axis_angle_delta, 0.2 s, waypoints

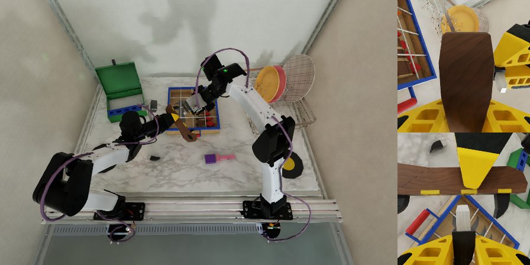R 354 12 239, -3 64 -77, 67 58 46, 16. L 331 80 207, 53 -84 -10, -33 -32 89, 21. Camera -116 -2 854, 51 -2 -86, -1 -100 2

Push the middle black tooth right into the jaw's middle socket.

right position: 0.8 1.7 -1.2; rotation: 0.79 -0.44 -0.42 3.6; gripper: 0.0
left position: 0.0 0.0 0.2; rotation: -0.35 -0.93 0.07 0.3; gripper: 0.0
